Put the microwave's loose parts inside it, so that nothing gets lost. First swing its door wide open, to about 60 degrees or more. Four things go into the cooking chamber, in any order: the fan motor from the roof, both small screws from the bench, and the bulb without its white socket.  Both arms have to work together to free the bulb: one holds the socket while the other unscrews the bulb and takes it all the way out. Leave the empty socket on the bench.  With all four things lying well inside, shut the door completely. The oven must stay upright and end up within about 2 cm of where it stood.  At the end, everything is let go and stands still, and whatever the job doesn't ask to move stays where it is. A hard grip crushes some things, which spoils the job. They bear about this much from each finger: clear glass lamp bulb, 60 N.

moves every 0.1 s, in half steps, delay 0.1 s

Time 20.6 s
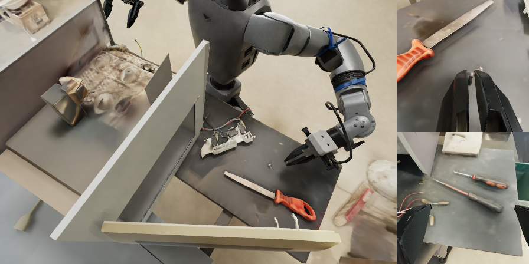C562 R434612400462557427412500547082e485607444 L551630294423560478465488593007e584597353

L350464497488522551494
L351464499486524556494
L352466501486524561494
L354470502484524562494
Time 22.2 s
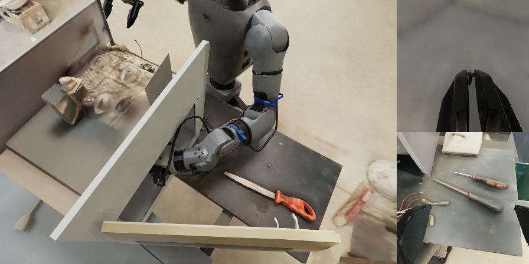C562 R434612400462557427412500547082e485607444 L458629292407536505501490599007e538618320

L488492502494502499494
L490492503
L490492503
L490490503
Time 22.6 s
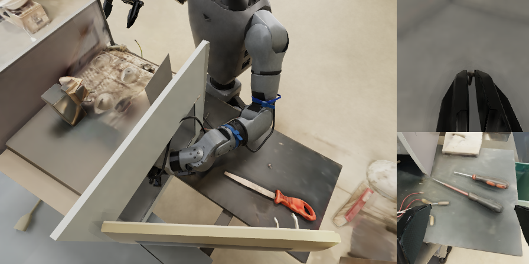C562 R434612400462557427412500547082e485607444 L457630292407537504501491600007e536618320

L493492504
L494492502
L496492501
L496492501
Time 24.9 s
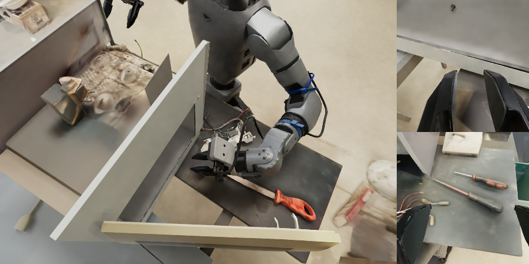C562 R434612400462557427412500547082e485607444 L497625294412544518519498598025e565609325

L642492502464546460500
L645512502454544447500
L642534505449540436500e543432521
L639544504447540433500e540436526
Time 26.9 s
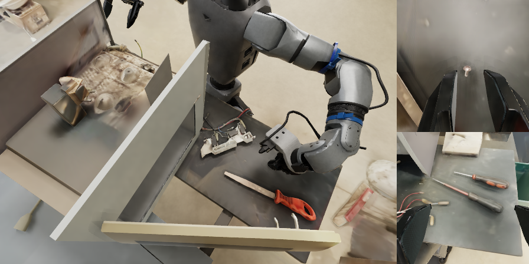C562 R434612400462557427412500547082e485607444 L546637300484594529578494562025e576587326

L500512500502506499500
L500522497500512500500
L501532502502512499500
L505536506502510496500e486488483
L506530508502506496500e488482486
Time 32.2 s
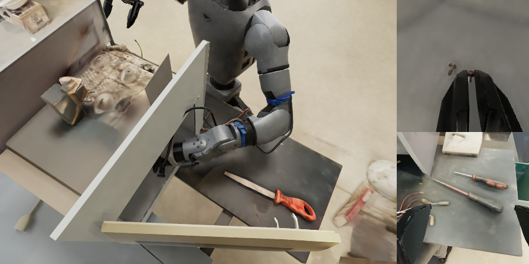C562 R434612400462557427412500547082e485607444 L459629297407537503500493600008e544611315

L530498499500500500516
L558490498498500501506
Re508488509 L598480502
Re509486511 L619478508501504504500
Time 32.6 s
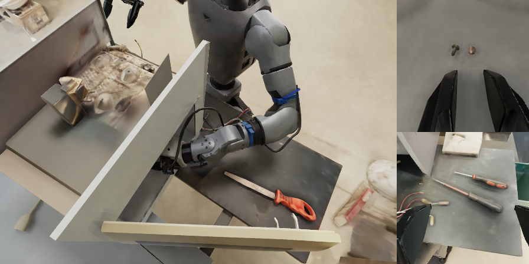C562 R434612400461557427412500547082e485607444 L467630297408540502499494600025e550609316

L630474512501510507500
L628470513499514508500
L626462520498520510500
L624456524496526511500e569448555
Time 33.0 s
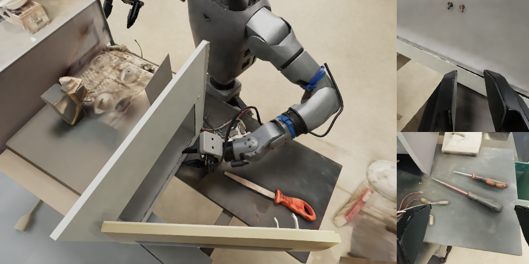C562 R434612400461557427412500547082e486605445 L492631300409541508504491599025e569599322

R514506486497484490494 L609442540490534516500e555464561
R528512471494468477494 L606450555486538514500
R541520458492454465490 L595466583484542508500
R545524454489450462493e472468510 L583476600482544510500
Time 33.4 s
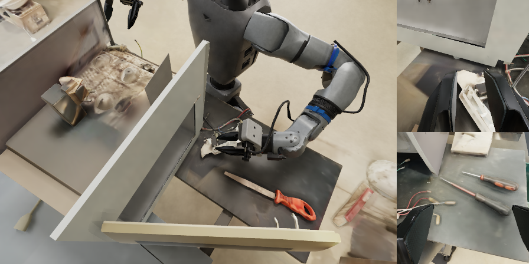C562 R436613397473558423408507538075e484604445 L512626309410537524523492597025e579592333

R548524455488448461490e470468507 L554486621481542508500
R551522452488448461494 L534496635481540508500
R551522455488448461491 L486506634483534504505
R551522455488448461493 L450514627484528503505
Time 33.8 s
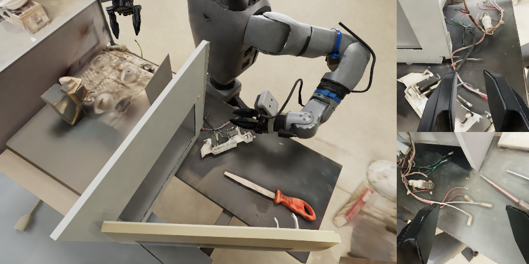C562 R444617389510556417405529508064e478599446 L521624329416536540544503590026e584591344

R552524459490448459490e449482483 L414522613492518499505e493538511
R555524460490448459493e447484477 L401528600495510497500e482562491
R556524461488448458490 L397530586501504492505
R556522458488450458493 L402532579506502485500
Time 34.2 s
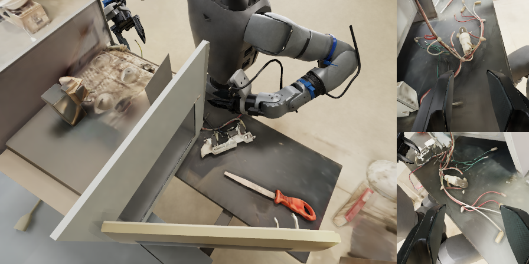C562 R454621381546545423415548477051e469597442 L505626346420538546554513583032e581598345

R551524468492454462490 L412532563512498480500
R546526474496460467493e454494460 L423532554515496477500
R531518487498476478500 L444532542518496475505
R519506495497488487500 L458530535516496476505
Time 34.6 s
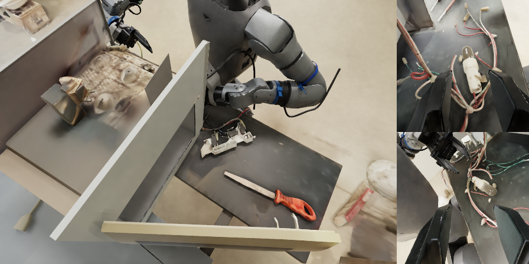C562 R462624375572530437435561455041e461598436 L486629354421542545553509584035e570614338

R509502498498498494500 L485524526512498480500
R503496497e494490499 L501516520508502488500
R500494497e494490499 L508510516505504493500
R500494497 L506502516506504498500
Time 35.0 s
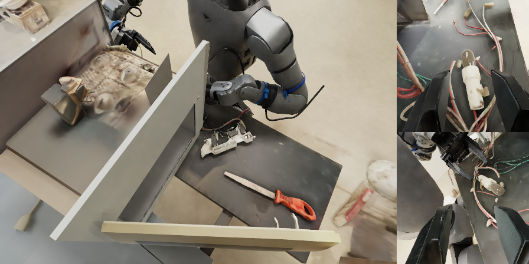C562 R464625375574527439438563453040e459597435 L482632356424547545552501586039e562620337

R499496496 L507502515506504498500
R500498497 L507502515506504498500
R499498498 L505500512
L502498509
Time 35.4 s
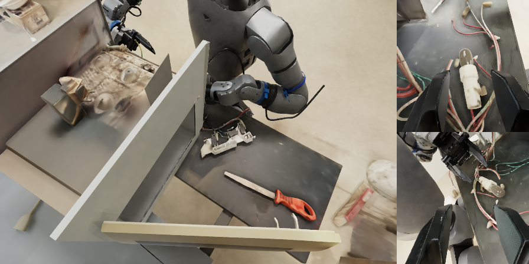C562 R464625375574526439439563453040e459597435 L482633356425547546552500585039e562620337

L501498504
hold
hold
hold
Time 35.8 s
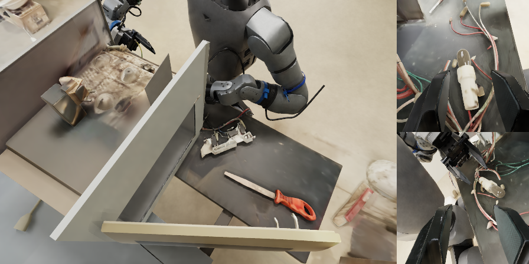C562 R464625375575526439439563452040e459597435 L482633357425547547552499585039e562621337

L485512504503492495500
L471528506507486489500
L471546506505486488500
L481560503503492487500
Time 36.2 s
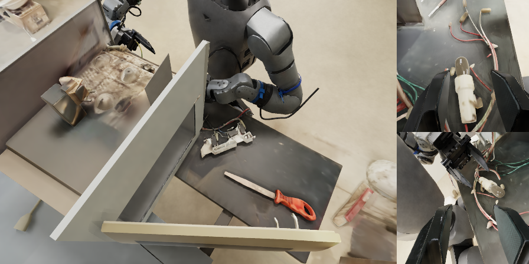C562 R464625375575526439439563452040e459597435 L479634359424546547550494587039e559623338

L492542499499496493461
L494522499497498497461
L497506497497500500474
L499506496497500500479
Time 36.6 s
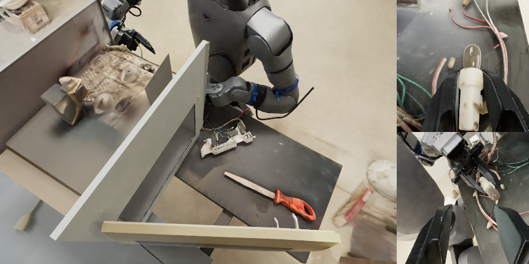C562 R464625375574526439439563452040e459597435 L478640359425549545547491588021e557624339

L499504496497500500479
L497504497497498500479
L499504496
L500504497
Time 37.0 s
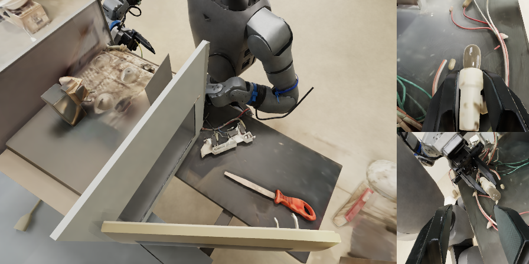C562 R464625375574526439439563452040e459597435 L477640359425548545547492588021e557624340

hold
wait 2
R512504490 L503482503504506505490
R525508480 L505462506507512512490
R537512472 L510442515515522524490
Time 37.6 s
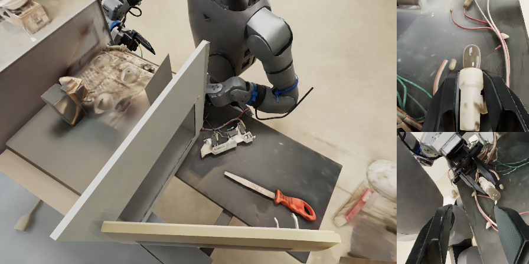C562 R465625374574527438438563453040e459597435 L478640359425548545548493588021e557624339

R541512471 L510426525522530536490
R542512473e500506497 L509426521522530536490
R542512473e499506496 L507432515519524529490
R530508483 L505452509513514518490
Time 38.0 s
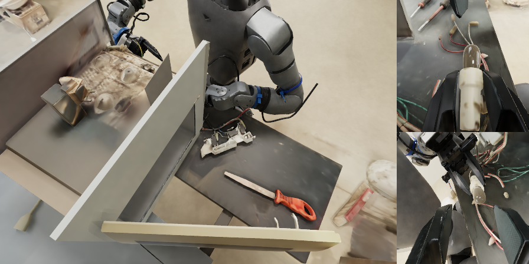C562 R471627369574527438438563453040e460599434 L479631361426532559561493579021e560622338

R518502490 L502470506506508511490
R507500499 L501482504504504507490
R504500499 L501486504502502506490
R504500499 L500486503502502506490
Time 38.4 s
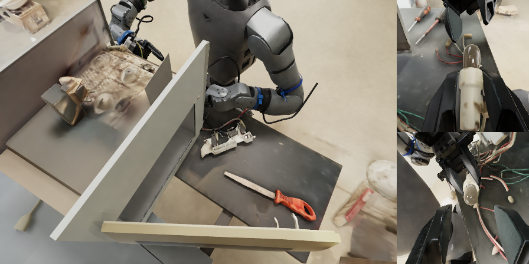C562 R473628367574527438438563453040e459599434 L480628361427527563564493577021e560622337

R504500499 L500488503502502506490
L501488502
L501492502
hold
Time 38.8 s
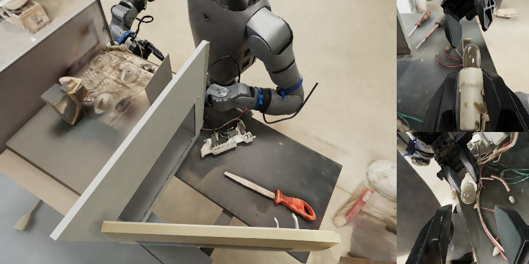C562 R473628367574527439438563453040e459599434 L480626362427525564564494576021e560622337

hold
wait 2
R515502493499510498493
R531502484497520497493
R538502477497520497489
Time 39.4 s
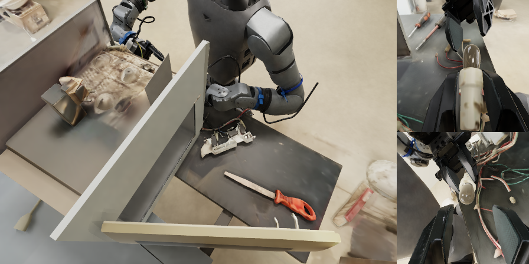C562 R475629367573526436437564455036e460600434 L480626362427525564565494576021e560622337

R534502472496512501492
R520502481498506501484
R511504494500502500484
R504502502502500499486
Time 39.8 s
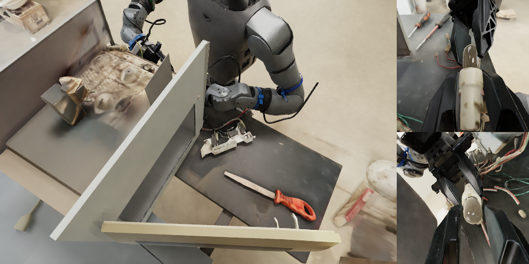C562 R480629363568525431434562458019e464602436 L480626362427525564565494576021e560622337

R503502503502500499489
R503502503502500499493
R503502503502500499494
R501502502472490529494
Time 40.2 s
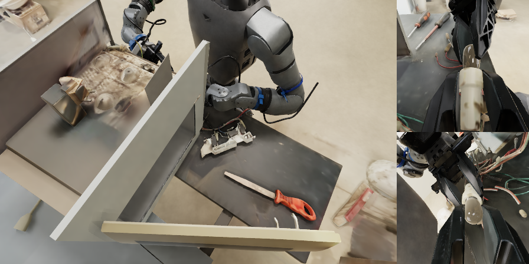C562 R480629363568525431434563458016e464603436 L480626362427525564565494576021e560622337

R501502502442480559490
R501500502416472583490
R499498498409470591490
R497500500409470594490
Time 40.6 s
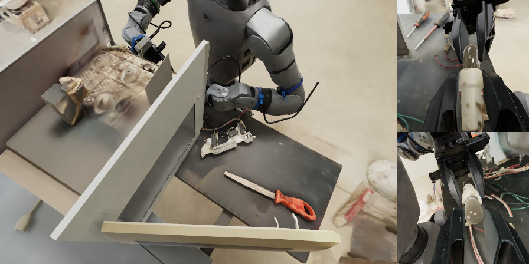C562 R480628362568522430426524437016e468606436 L480626362427525564565494576020e560622337

R498502501412470594490
R501502504410470593490
R501502504410470593490
R500502503410470593490
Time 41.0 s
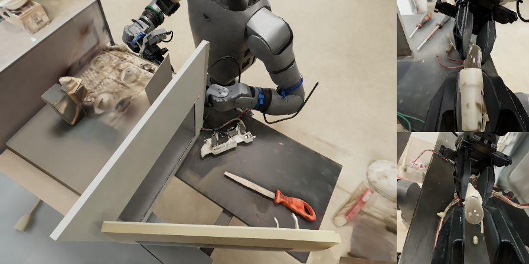C562 R480627362569521431445453431016e472613433 L480626361427525563564494576020e560622337

R500502503411472590490
R495500507440480560490e481504477
R492496509469490528490e477488498 L501500504
R484494518492496506490 L501500504
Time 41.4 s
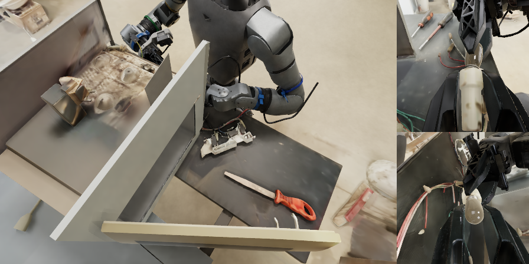C562 R480626364569522431485411457016e471617427 L480626361426525563564494577020e560622337

R479492522
R486494517
R494494505
R499496498
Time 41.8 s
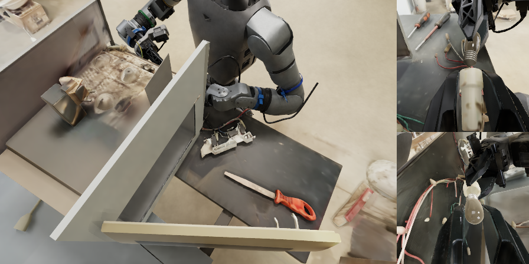C562 R477625367570522432487410458016e468613429 L480626362427525564565494576020e560622337

hold
hold
hold
hold
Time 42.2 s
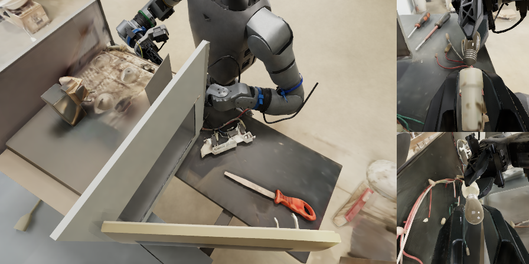C562 R477625367570521432487410458016e468613429 L480626362427525564565494576020e560622337

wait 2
L496520493493490488490
L491540486485478476490
L489556483480472470490
L489564481476470468490
L493560482482478476490
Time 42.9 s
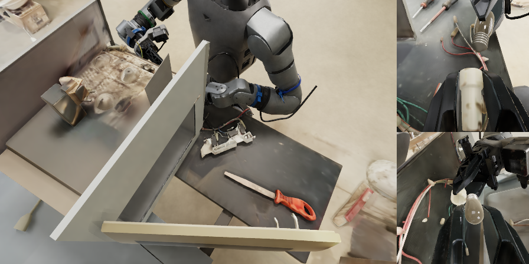C562 R477625367570521432487410459016e467613429 L478632361425538554555491583020e558623338

L497554487487484482490
L499536493492492491490
L502520496495496494490
L502508499
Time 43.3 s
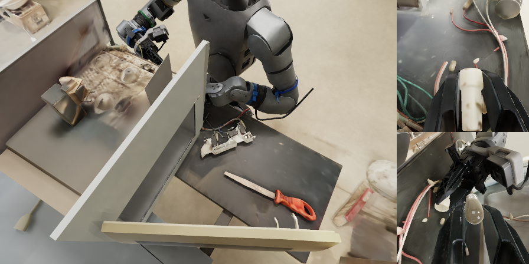C562 R477625367570521432487410459016e467613429 L478639359425548545548492588020e557624339

L500506497
L500504497
L502504496
L500504497
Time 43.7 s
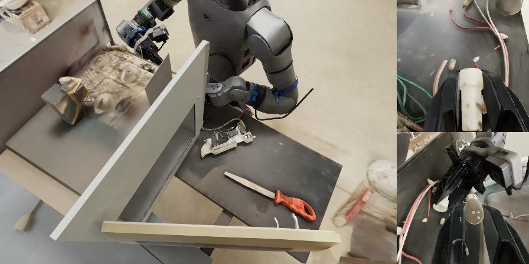C562 R477625367570521432487410459016e467613429 L478640359425549545547492588020e557624339

hold
hold
hold
L502502499500500500517
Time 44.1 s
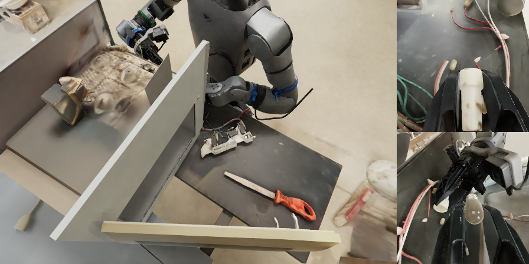C562 R477625367570521432487410459016e467613429 L477640359425549545547492588020e557624339

L502504499500500500517
L500504500500500500514
L498500501
L502468506505506509500
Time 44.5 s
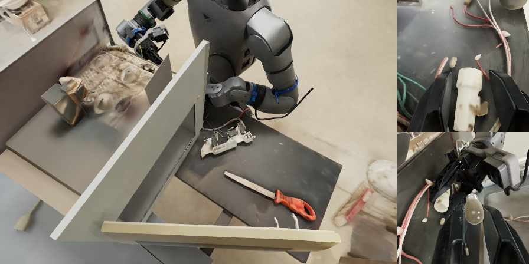C562 R477625367570521432487410459016e467613429 L478641359425549544547492588035e557624339

L505438509510510518500
L502414527522520536500
L497410544532528551500
L480432551528524547494
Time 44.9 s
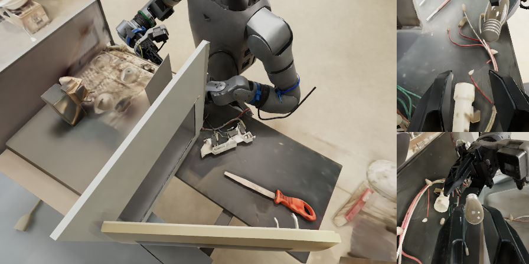C562 R477625367570521432487410459016e467613429 L478632361423537552553492584035e558624339

L467454548522518536494
L474474535513510518484
L493492519506506508484
L501496507501502502485
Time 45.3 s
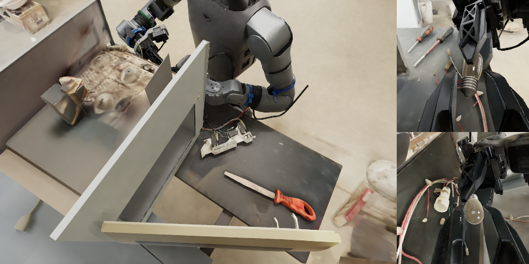C562 R477625367570521432487410459016e467613429 L474625367423516562562494578021e555626342

L500496503501502502488
L500496503501502502492
L501496502501502502493
L501496502501500502493
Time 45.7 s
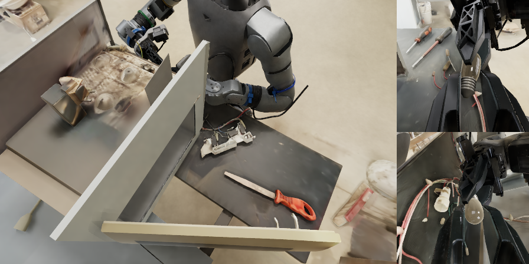C562 R477625367570521432487410459016e467613429 L474625368423515562562494578017e555626342

hold
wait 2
R500500500500500500525
R502500499500500500525
R503500500500500500519
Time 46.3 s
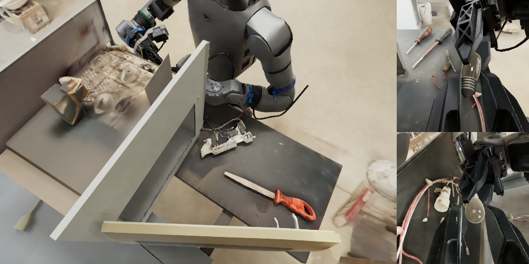C562 R477625367570521432487410458029e467613429 L474624368423515562562494578017e556626342

hold
hold
hold
hold
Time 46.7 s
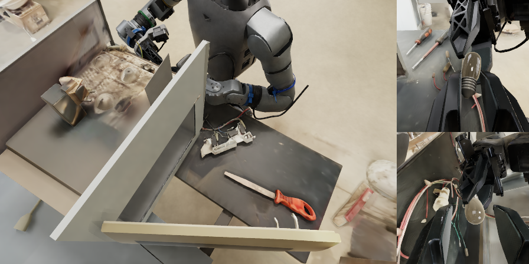C562 R477625367570521432486410459040e467613429 L474624368423514563562494578017e556625342

R481496518506504498500 L530508480489496493490
R464490535512508495500 L560512460478492489490
R450480547527520485500 L594510435470490489490
R449474548538530477500 L606500425468490493490
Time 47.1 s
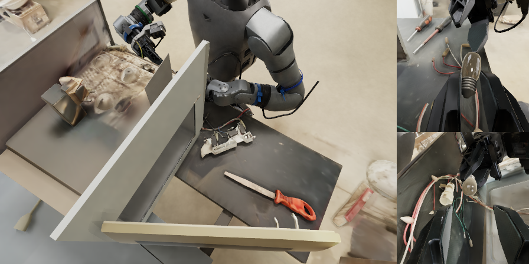C562 R473624371568525431485413453040e466608432 L481627364423524559560495580016e564620341

R452474540547536472500 L615490420472490497490
R453472531547540472500 L614480418477492504490
R469480513529528481500 L612474410482492507490
R483486501511514491500 L611476402485492507490
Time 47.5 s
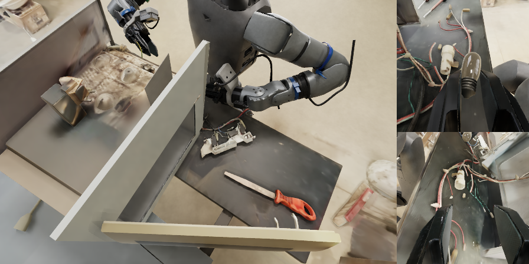C562 R465622379558537428463433436040e465596440 L503628353422536551555501583016e581600344

R492490494 L603474389491490505490
R493494498 L595476377497486503490
R493494498 L561478358503476500490
R494496499 L533482343506466498490
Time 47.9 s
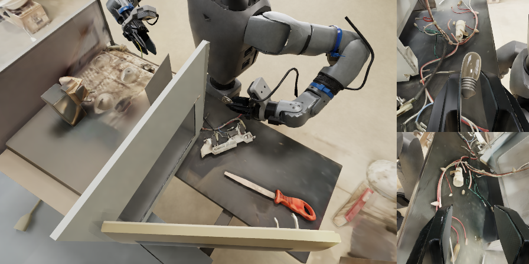C562 R464621378557537426459435436040e465593442 L521625337420536548552503585016e584589345

R496498501 L492488340507460496490
L466494341509456495490
L437500355509454495490
L422506365511454494490e456526435
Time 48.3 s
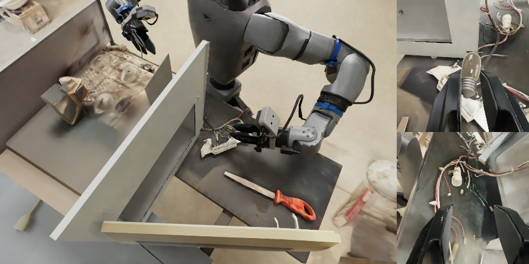C562 R464621378556537426458435436040e465593441 L518623312413535534536499593016e580591335

L405512386509456495490e452530439
L396516399508456494490
L386522423506462492490
L378524435506466492490
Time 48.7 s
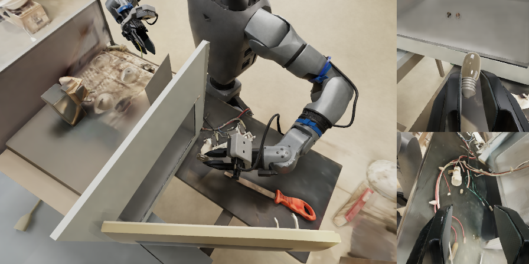C562 R463621378556537426458435436040e465593441 L499623294407534515514496599016e570597323

L374524449505472493490
L375530459504478489490
L381528466501484489490
L385526468500488490490
